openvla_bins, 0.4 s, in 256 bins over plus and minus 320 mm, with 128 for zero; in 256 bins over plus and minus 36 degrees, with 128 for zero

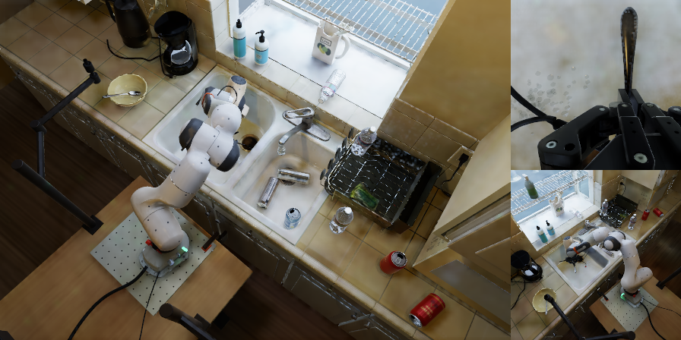R -166 -205 1839, -28 53 80, -42 -82 40, 8. Camera 1410, 1 -45 -89

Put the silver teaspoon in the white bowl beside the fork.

115 114 99 128 129 139 0
